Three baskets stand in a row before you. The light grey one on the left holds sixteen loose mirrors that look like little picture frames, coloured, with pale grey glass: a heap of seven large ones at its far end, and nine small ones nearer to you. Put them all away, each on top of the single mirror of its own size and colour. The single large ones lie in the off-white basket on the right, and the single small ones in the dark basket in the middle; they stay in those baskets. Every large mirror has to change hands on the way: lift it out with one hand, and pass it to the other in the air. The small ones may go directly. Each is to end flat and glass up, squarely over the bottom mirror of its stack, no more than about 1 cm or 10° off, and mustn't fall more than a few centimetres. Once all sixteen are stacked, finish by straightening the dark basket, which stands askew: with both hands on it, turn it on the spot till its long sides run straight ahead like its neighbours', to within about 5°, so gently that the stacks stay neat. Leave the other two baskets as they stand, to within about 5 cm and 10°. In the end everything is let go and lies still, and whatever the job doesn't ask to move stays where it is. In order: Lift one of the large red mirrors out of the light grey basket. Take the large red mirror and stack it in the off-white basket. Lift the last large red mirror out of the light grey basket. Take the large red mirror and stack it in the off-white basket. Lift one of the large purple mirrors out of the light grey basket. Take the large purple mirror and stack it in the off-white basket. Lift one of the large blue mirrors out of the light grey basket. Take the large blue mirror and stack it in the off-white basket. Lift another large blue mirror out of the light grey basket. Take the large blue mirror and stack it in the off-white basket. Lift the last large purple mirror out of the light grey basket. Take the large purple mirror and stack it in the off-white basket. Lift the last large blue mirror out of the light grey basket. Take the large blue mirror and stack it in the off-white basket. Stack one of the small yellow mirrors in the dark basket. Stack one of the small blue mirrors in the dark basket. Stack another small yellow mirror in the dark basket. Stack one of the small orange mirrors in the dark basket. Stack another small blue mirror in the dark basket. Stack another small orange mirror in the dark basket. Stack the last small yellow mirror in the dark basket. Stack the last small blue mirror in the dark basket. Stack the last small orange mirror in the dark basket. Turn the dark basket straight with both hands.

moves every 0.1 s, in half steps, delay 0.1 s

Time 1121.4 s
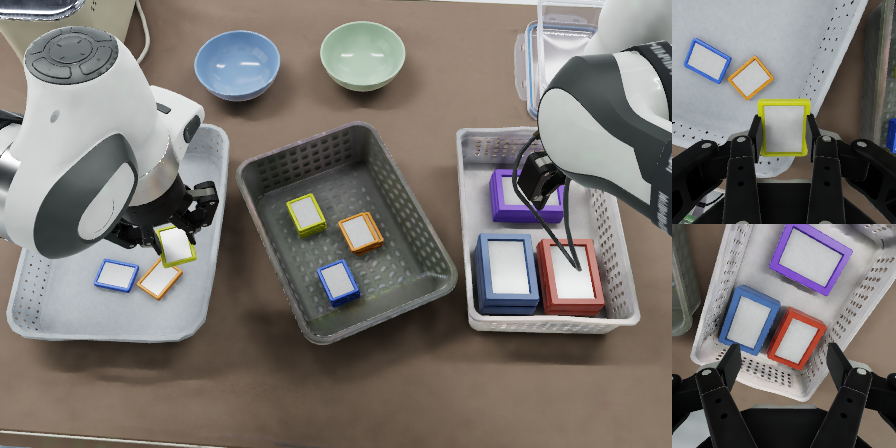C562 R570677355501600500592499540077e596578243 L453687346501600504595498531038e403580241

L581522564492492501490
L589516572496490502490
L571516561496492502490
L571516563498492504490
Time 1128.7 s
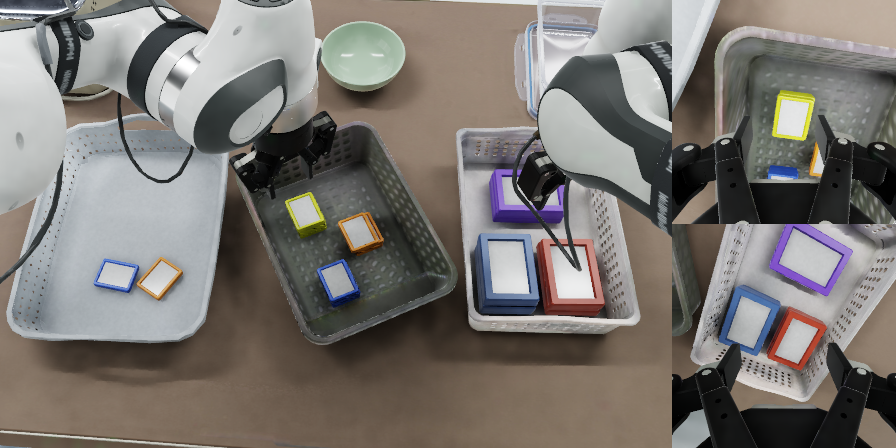C562 R570677355501600500592499540077e596578243 L480694371500600503582499557056e414585279

L389480430496466498500
L389486430496464498500
L420488442498474496500
L422488443500474494500
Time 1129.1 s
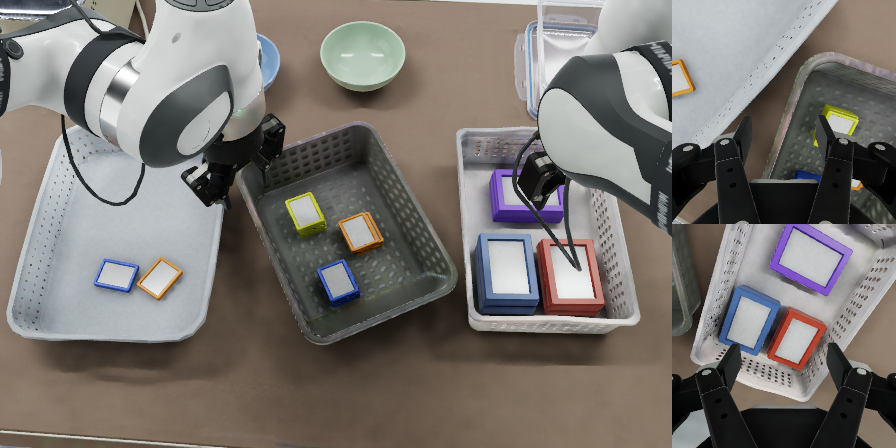C562 R570677355501600500592499540077e596578243 L465692365498600501573501569056e410581269

L422488445500472494500
L410490444500468494500
L430488453502476494500
L426488451502474494500
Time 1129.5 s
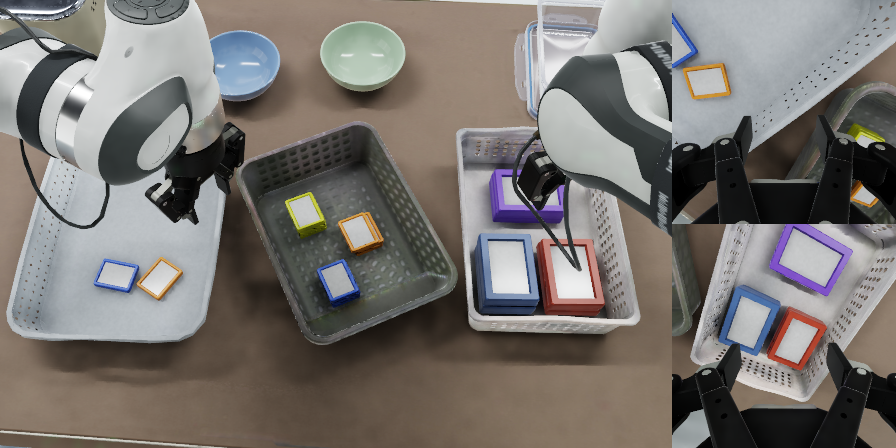C562 R570677355501600500592499540077e596578243 L454692361497600501563501577056e407580261

L424488449504472494500
L412488446502468494500
L430490453502476494500
L428494451504474494500
